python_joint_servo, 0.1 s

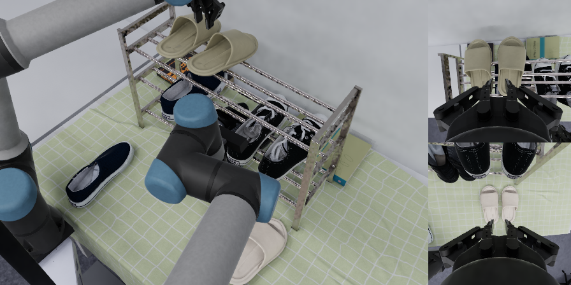R joints -164 -111 125 -108 -99 16, 303 -109 261, 10 -13 -99, 0 -99 13, 28. L joints -207 -80 68 -86 -82 -24, 604 182 455, 17 8 -98, -4 -100 -8, 30. Camera -90 -412 1065, 49 40 -78, 63 -78 0
right.servo_j([-2.860, -1.930, 2.180, -1.876, -1.721, 0.271])
right.gripper.move(0.028)
left.servo_j([-3.610, -1.388, 1.189, -1.494, -1.423, -0.418])
left.gripper.move(0.030)

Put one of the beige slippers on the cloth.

left.servo_j([-3.606, -1.387, 1.219, -1.526, -1.424, -0.408])
